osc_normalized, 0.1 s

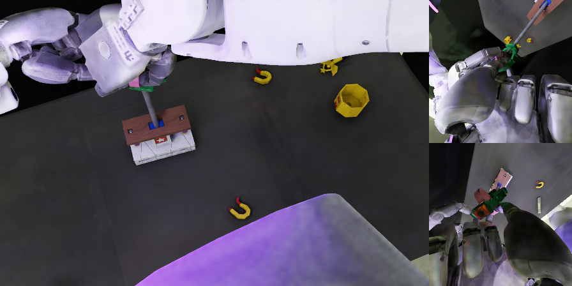R 508 27 296, 24 -10 -96, -34 -94 1, 13, tips -27 -85 196, -22 -103 193, -14 -76 99, 6 -79 90, 22 -88 79. L 544 45 315, -29 -65 -70, 90 -43 2, 10, tips -40 86 192, -38 103 191, -18 73 100, 1 74 93, 22 80 85. Camera 187 29 789, 35 -14 -93, -37 -93 0

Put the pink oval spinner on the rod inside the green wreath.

[-0.001, 0.000, -0.007, 0.000, 0.000, 0.000, 1.00, 0.000, 0.000, 0.000, 0.000, 0.000, 0.000, 0.000, 0.000, 0.000, 0.000, 0.000, 0.000, 0.000, 0.000, 0.000, 0.001, -0.001, -0.005, 0.000, 0.000, 0.000, 1.00, 0.000, 0.000, 0.000, 0.000, 0.000, 0.000, 0.000, 0.000, 0.000, 0.000, 0.000, 0.000, 0.000, 0.000, 0.000]
